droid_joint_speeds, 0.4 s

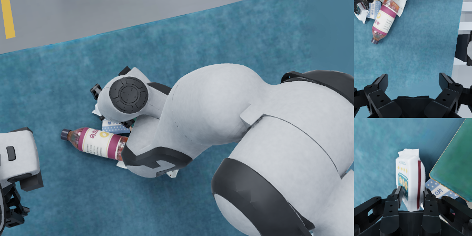R joints 25 28 2 -129 -25 179 67, 530 68 53, 33 18 -92, -80 -45 -38, 31. L joints -1 -40 0 -153 1 113 44, 333 249 304, 0 2 -100, -100 1 0, 85. Camera 140 8 1010, 31 -10 -95, -31 -95 0

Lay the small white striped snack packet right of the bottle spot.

[-0.26, -0.12, 0.29, 0.03, 0.06, -0.27, -0.16, 1.00, 0.00, 0.00, 0.00, 0.00, 0.00, 0.00, 0.00, 0.00]
